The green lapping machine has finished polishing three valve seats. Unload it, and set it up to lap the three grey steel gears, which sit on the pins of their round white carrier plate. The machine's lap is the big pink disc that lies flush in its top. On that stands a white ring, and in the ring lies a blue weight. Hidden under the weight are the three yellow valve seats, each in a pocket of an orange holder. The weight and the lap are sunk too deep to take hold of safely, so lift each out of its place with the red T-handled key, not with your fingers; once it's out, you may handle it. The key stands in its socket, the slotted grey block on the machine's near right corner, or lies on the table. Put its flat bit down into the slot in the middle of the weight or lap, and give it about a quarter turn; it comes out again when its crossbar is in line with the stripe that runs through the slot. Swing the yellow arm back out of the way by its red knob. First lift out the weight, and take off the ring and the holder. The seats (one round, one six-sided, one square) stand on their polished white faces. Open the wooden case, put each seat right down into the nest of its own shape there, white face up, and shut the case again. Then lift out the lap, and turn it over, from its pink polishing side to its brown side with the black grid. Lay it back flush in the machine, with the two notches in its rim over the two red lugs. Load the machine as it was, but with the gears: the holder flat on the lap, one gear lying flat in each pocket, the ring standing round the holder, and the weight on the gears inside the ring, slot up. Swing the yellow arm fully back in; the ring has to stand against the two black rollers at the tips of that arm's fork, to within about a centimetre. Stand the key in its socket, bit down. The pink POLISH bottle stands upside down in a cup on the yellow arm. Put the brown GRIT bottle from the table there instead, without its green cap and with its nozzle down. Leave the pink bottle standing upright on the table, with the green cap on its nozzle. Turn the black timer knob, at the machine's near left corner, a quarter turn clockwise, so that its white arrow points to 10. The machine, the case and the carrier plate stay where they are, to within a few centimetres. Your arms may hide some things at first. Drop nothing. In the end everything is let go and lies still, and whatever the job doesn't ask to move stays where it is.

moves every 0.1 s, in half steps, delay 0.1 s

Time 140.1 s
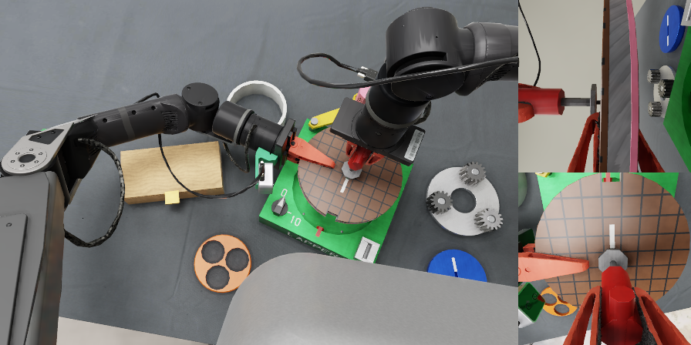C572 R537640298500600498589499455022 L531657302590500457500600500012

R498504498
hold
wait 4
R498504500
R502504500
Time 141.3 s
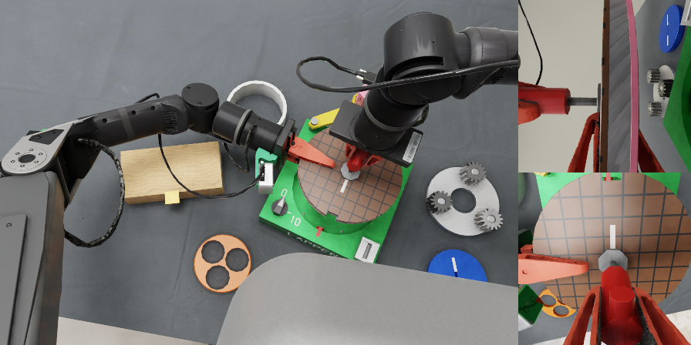C572 R537641298500600498590499455022 L531657302590500457500600500012

R498502502500474500490
R498502500500448500490
R500502498500424500490
R500502498498414500490
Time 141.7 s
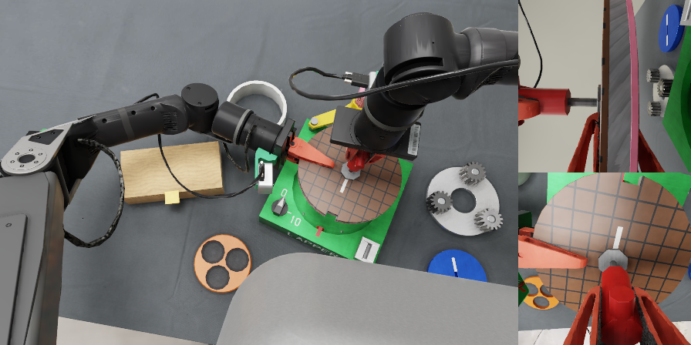C572 R538642298500600499600500492022 L531657302590500457500600500012

R498502498498408498490
R498502498500408498490
R498502498500408500490
R497502496498412500490
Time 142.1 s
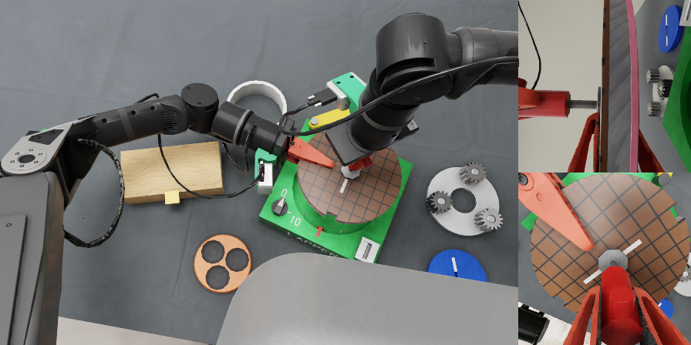C572 R538642298502600500581499558022 L531657302590500457500600500012

R497500496500416498490
R497500496500440498490
R497502496500462498490
R498502498498482500490
